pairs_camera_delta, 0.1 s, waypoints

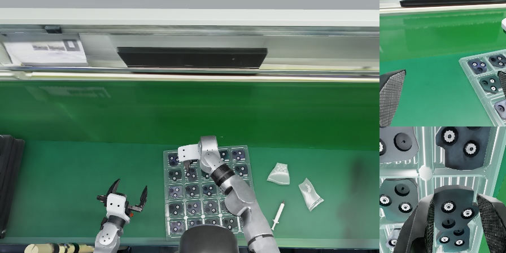R 49 109 1062, -3 29 96, -9 -95 28, 34. L -173 176 911, 24 -74 63, 97 21 -13, 82. Camera 1057, -1 -37 -93

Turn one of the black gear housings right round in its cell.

R: position x=+5 y=+7 z=-20 rotation rx=+1.9 ry=-7.8 rz=-28.1 grip=-11 | L: position x=+0 y=+0 z=+0
